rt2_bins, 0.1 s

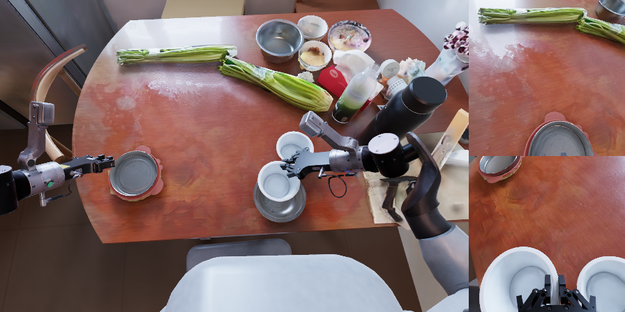R 361 -138 112, 24 69 -68, 84 -50 -20, 10. L 409 346 136, 51 -40 -76, -33 -91 25, 21. Camera 117 26 822, 37 -3 -93, -9 -100 0

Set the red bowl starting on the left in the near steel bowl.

0 123 127 126 128 128 128 255 128 128 128 128 128 128 177
